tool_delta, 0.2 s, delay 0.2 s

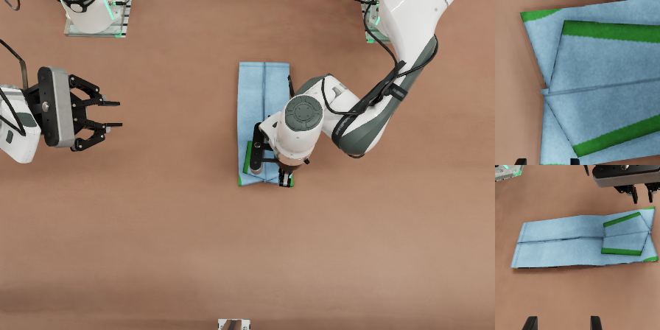R -266 650 324, 59 73 34, 9 37 -93, 39. L 100 945 300, -2 100 0, 14 0 99, 33. Camera 1040, 0 95 32, 100 0 0

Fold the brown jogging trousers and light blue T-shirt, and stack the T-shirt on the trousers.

R500500500500500500499 L489490534501499504495
